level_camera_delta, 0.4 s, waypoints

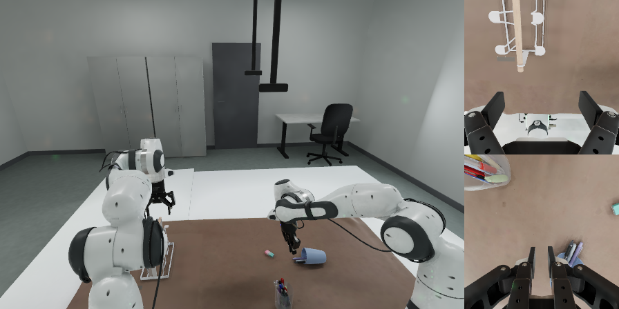R 285 826 893, 19 97 -15, -27 20 94, 20. L -324 639 903, 5 99 -15, 99 -3 13, 88. Camera 976, 0 36 93, 100 0 0

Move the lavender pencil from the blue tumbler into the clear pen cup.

R515593586529518449499 L500500500500500500501
